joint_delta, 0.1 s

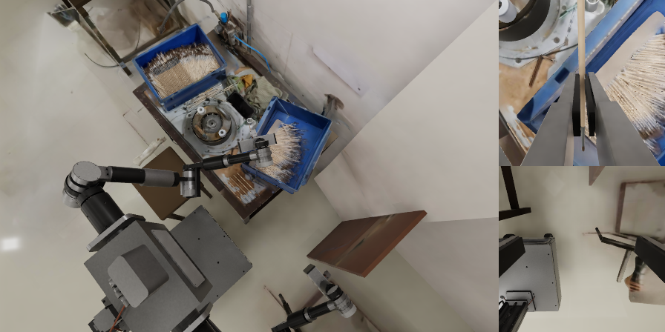R joints 121 -73 -83 -105 16 136 -3, 398 -429 127, 1 0 -100, -1 -100 0, 82. L joints -130 -115 120 -75 21 123 -91, 594 196 207, 15 31 -94, 89 -45 0, 3. Camera 307 -102 1459, 15 18 -97, 75 -66 0

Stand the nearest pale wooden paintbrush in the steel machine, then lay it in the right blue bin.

L437490465622399458343497
